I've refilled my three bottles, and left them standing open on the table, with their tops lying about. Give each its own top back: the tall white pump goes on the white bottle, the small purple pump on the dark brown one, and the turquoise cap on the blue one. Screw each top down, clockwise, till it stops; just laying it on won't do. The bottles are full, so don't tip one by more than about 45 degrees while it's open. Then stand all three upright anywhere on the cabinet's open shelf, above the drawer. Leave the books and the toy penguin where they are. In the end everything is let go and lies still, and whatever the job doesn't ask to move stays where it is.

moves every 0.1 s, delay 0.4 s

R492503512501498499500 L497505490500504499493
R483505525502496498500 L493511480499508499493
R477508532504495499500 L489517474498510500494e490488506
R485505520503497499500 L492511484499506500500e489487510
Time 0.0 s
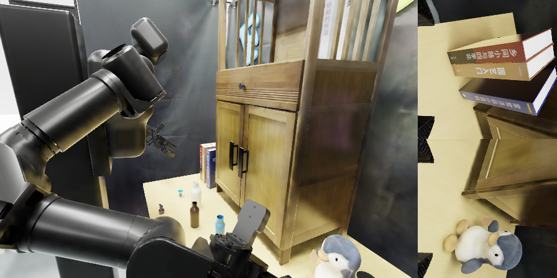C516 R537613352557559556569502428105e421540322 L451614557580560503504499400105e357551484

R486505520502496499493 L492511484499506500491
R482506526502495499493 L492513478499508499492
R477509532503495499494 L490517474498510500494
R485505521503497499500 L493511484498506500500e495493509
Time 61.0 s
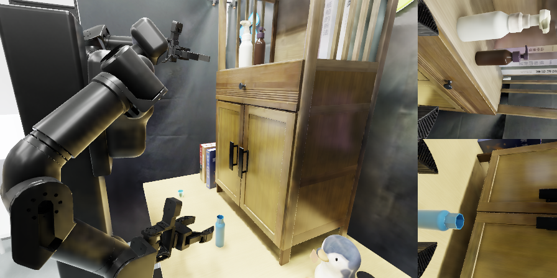C516 R496631412562528573577499436085e422550331 L496476492582524449447502415088e358460519

R502499501e508501494 L494534507506509506500
Re508500492 L493534506505508506500
R500499502 L492535506506509507500
R500499502 L492533506505509506500
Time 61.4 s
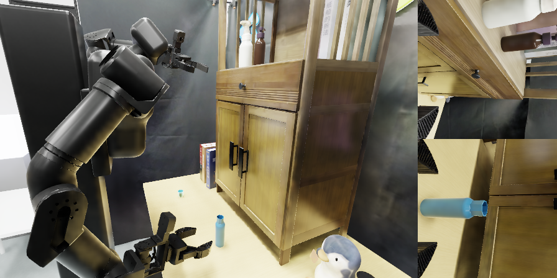C516 R496641408571526566568500427085e422557340 L492492494571538440434505425088e362462524

L493533506506509506500e514508517
L493535506506509507500
L493533506505509506500
Re507500494 L492533506505508505500
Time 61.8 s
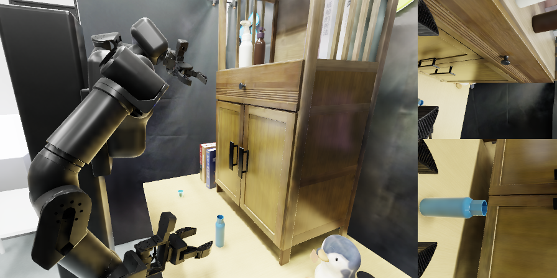C516 R496641408571526566568500427085e424557339 L489505496559549436424506435088e367463530

Re507500494 L492535505505507505500
L492534504504506505500
L491534504503503504500
L490536505503500504500
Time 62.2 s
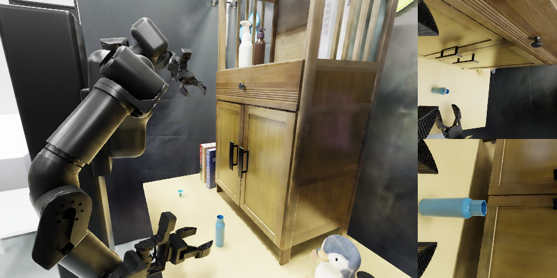C516 R496640408571526565568500426085e424557339 L486517498547558434417505445088e371466535

L489535503502500503500
L489535503501497502493
L489536503500494501493
L487535502500494501494
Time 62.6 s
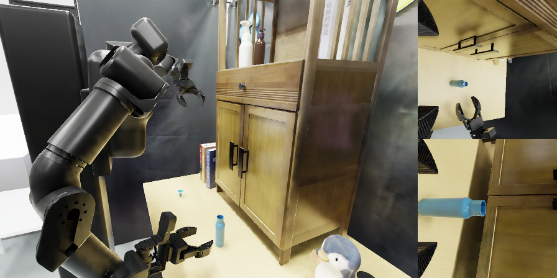C516 R496640409571526566568500427085e426557338 L482533500539566436413504451088e374468539

L487535502499492500492
L487536502498489499493
L486536501498488499495
Re505500496 L486536501497488499492
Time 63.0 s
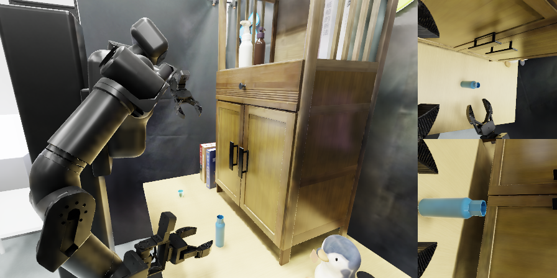C516 R496640409571526566568500427085e426557338 L479547501543567439416505446081e373468538

Re505500496 L486536501497487498494
L485536501497487499495
L484536499497487499495
L485537500497487498500
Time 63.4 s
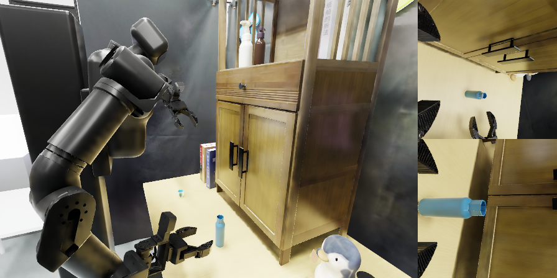C516 R497640408571526565568500426085e426557337 L475560502555564446426508434074e372469537

L485537501496487499500
L485537502497487499500
L485537502497487498500e511524514
L484537501497487498500e512528514
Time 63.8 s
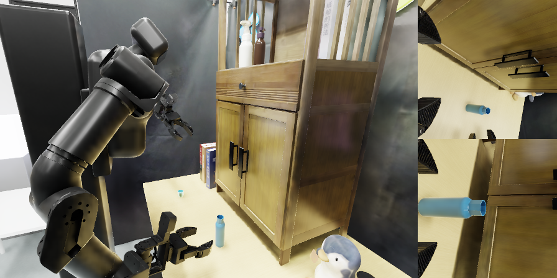C516 R496640409571526566568500427085e427557337 L471574503567560456440510421068e372473539

L483539501497488499500
L484539501497488499500
L484538502498488499500
L483538501498488499500
